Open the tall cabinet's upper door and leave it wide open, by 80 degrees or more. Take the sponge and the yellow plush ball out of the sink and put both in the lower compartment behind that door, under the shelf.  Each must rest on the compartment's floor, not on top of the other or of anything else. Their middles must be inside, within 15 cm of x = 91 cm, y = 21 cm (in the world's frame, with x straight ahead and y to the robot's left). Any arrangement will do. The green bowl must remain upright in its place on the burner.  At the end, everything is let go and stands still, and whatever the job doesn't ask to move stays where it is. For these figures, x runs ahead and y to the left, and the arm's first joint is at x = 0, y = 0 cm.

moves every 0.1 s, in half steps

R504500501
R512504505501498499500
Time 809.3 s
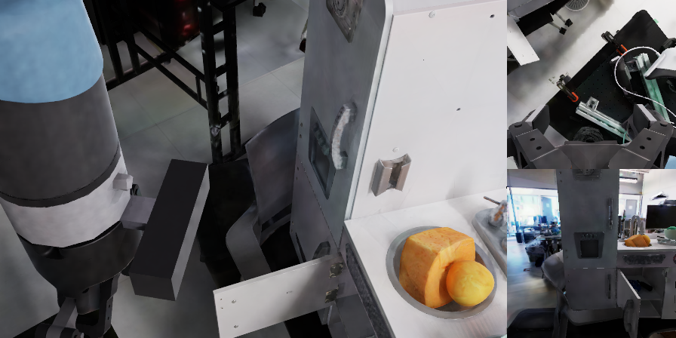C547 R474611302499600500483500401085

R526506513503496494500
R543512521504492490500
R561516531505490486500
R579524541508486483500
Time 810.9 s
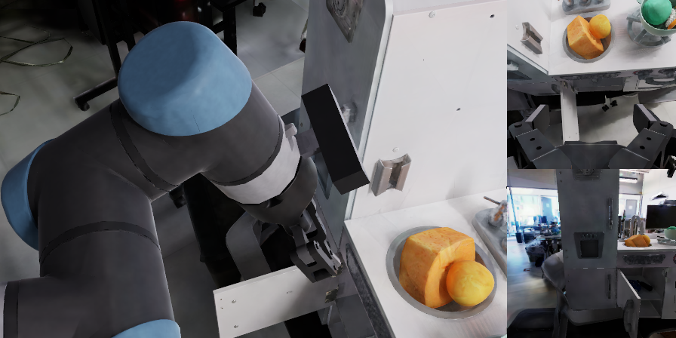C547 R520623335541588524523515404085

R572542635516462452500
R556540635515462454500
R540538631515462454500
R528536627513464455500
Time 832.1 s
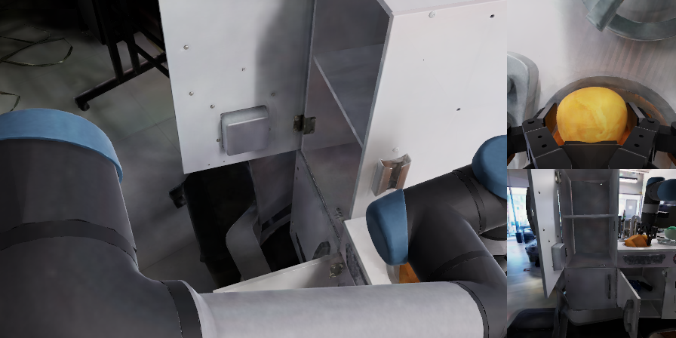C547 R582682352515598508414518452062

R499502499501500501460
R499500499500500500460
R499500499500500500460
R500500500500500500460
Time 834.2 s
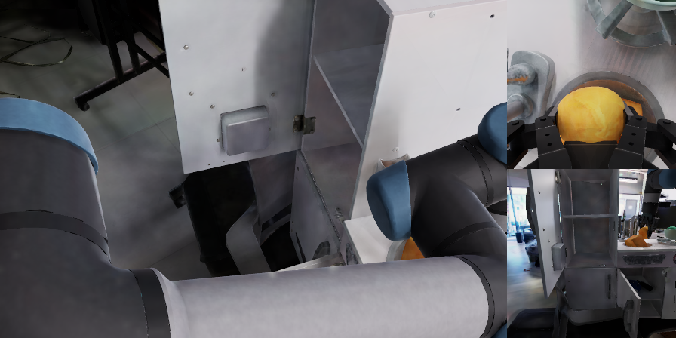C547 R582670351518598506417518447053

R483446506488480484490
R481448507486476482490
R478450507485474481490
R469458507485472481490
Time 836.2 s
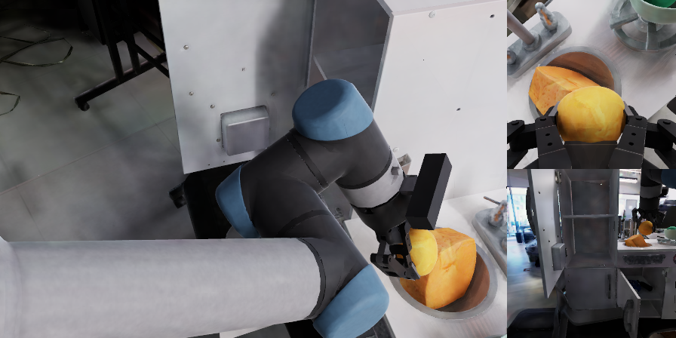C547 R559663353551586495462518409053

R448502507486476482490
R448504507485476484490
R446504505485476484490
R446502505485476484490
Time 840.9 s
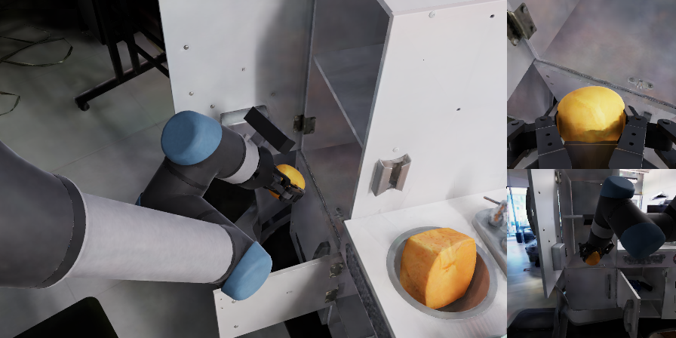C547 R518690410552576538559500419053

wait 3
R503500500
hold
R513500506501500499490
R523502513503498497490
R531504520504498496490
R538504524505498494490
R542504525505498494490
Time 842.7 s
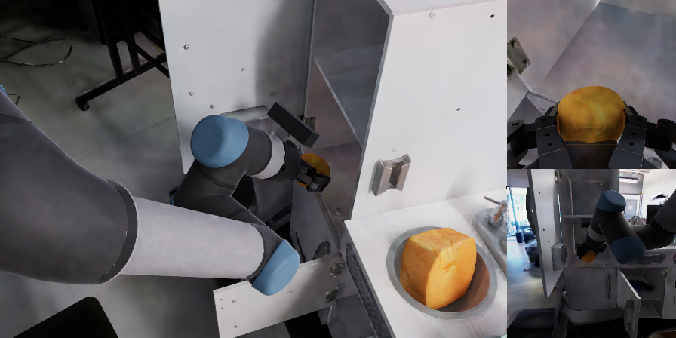C547 R531691419556570544561500421053

R545504525507498493490
R545506525507498493490
R544506523507498493490
R542506525505496491490
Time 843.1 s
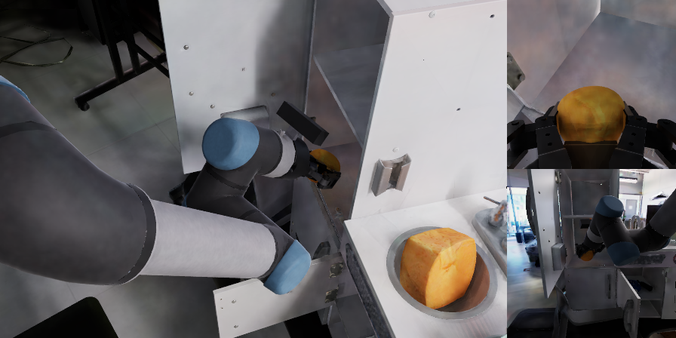C547 R536691422558567547562500422053

R544506526504496493490
R544504526504496493490
R545504525505498494490
R545506525505498494490
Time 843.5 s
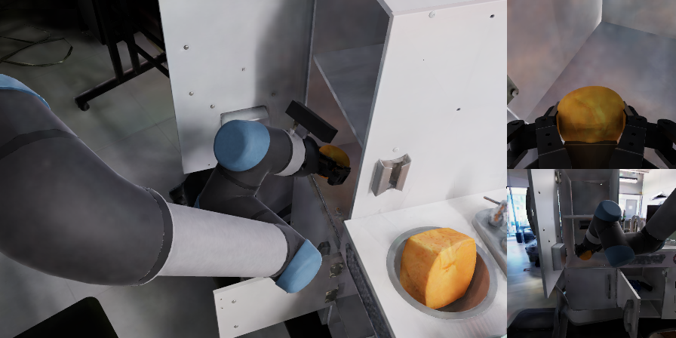C547 R541692425559564549563500423053

R544508526505498494490
R544508526505498494490
R542510525505498494490
R542512525505498494490
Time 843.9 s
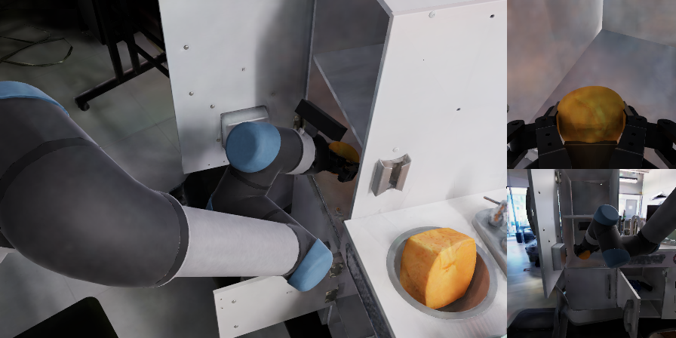C547 R546692429560561551564500423053

R539516525503498494490
R539520525
R539522525501500496490
R534520520
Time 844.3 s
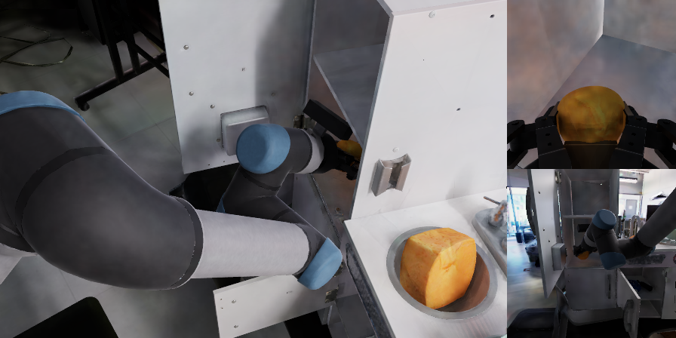C547 R550694432561560552565500424053

R528520517
R522516512
R517514508
R513510504500500500527
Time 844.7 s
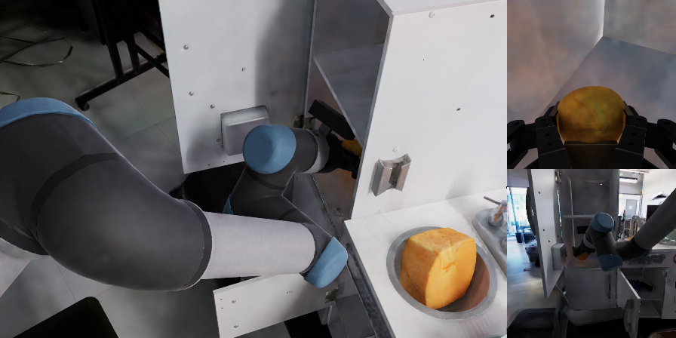C547 R553696434562559552565500424053

R507508501500500500527
R506504500500500500527
R504504498500500500527
R503502497500500500527
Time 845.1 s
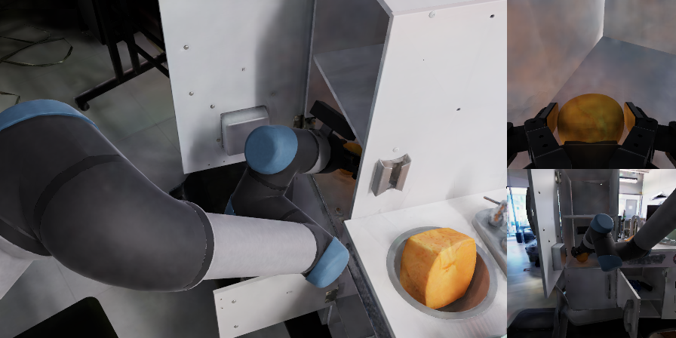C547 R553697434562559552565500424073

R501502496500500500513
R491498489
R482494481
R473488476
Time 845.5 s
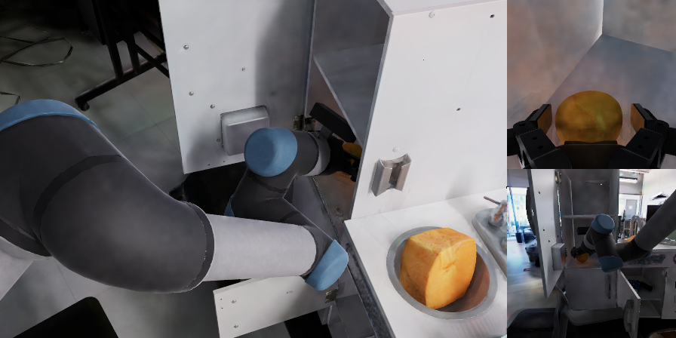C547 R553697433562559552565500424080

R468482473
R466478472
R465474471
R465474471
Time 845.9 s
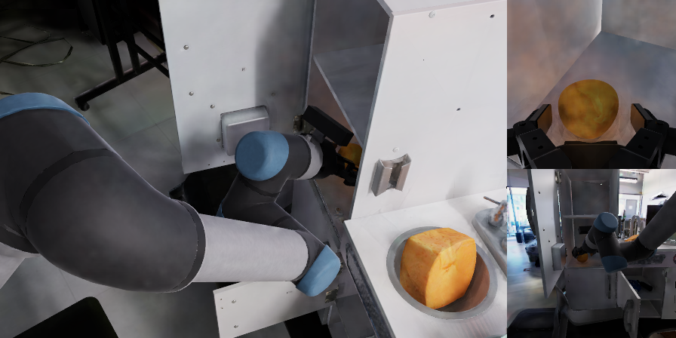C547 R549696430562559552565500424080

R463472469
R463470469500502500500
R466470469499502501500
R466468469
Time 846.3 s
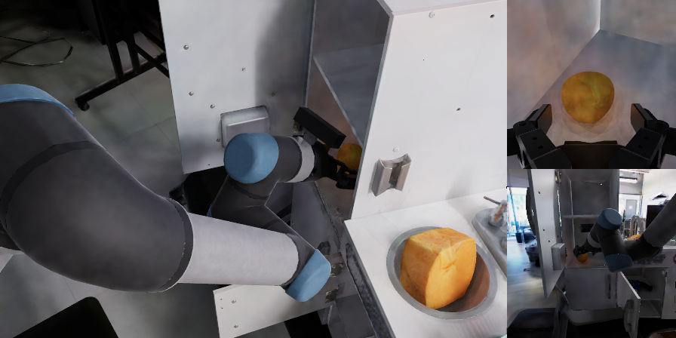C547 R545693426562559552564500423080

R466468469
R466466469499502504500
R469466469
R469466469499502504500
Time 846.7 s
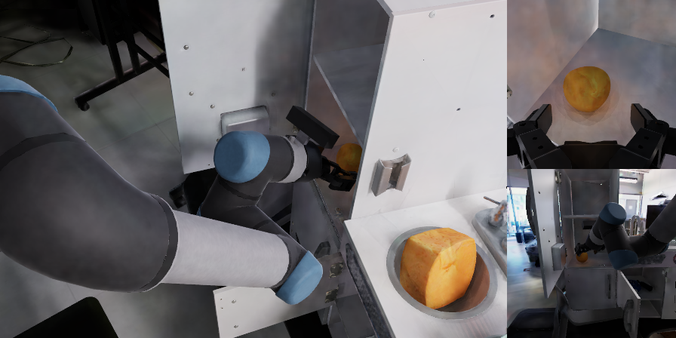C547 R541690422561561551564500423080

R470466467497502503500
R470466467496502504500
R470466467496504504500
R470466467496504504500
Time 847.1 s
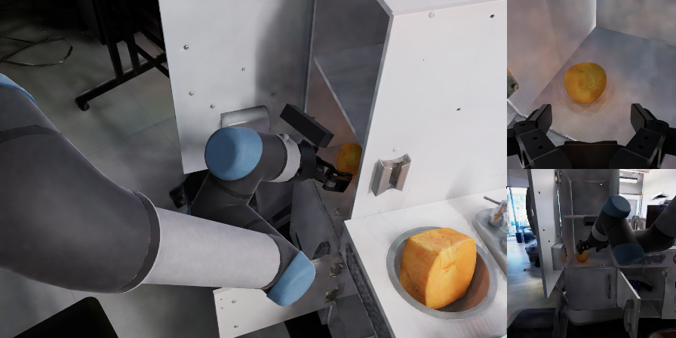C547 R538687419561562549563500423080

R471466466496504504500
R470466467
R470466467499502504500
R470466467499502504500
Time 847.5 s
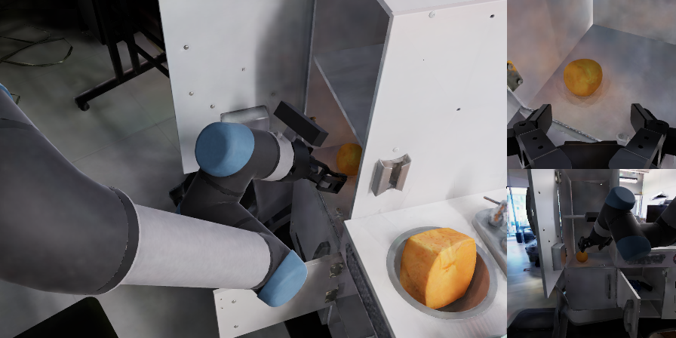C547 R535684415560564548562500422080

R471466466497502506500
R471466466496504504500
R471468466496504504500
R470468467496504504500
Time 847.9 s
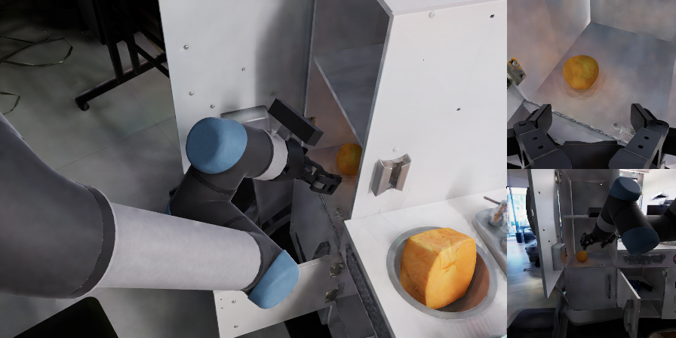C547 R532681411559566546562500421080

R470468467
R469468466499502504500
R469468466499502504500
R469468466497502506500
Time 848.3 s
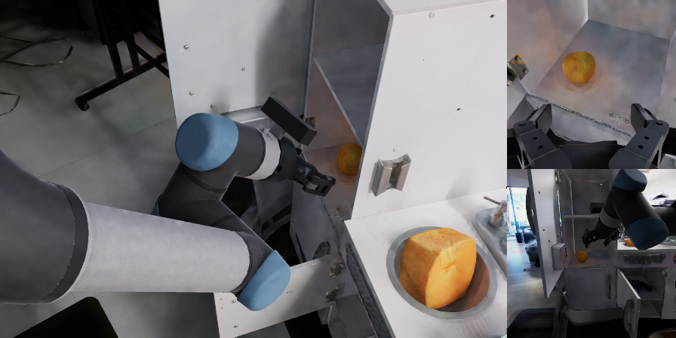C547 R529677407558568545561500421080

R470468467496504504500
R470468467496504504500
R471468466496504504500
R469468466496504504500
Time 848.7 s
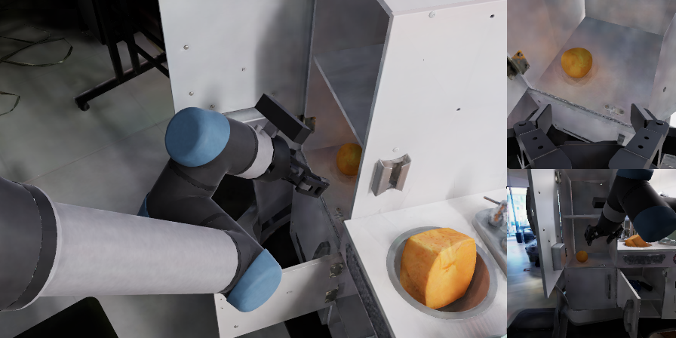C547 R525674403558569543560500420080

R469468466
R476474473
R482480481
R489486488
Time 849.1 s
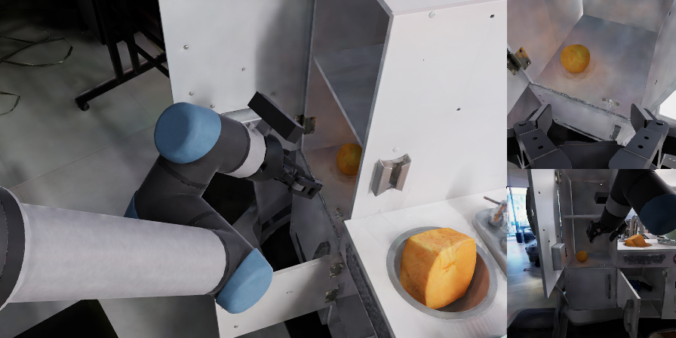C547 R523671400557571542559500420080

R493490493
R496494496
hold
hold
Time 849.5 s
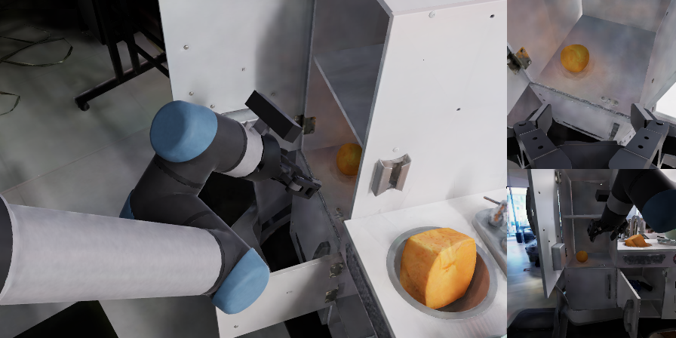C547 R522670399557571541559500419080

hold
hold
R502502504
R502502504
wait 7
R519502476497500497500
R568506419487504488500
R624512342473508476500
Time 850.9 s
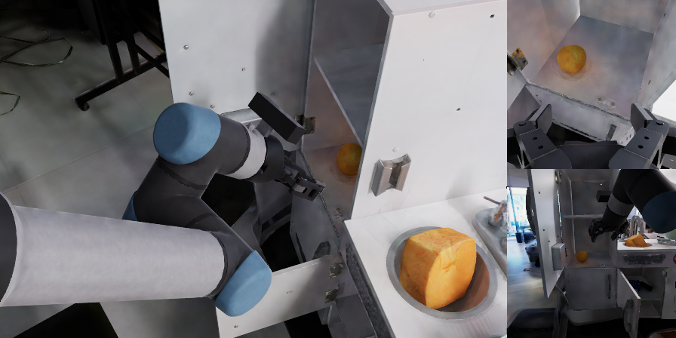C547 R525670397559570540559497419080

R666516269462512468500
R640514298465510473500
R635514282462510474500
R604512316466510480500
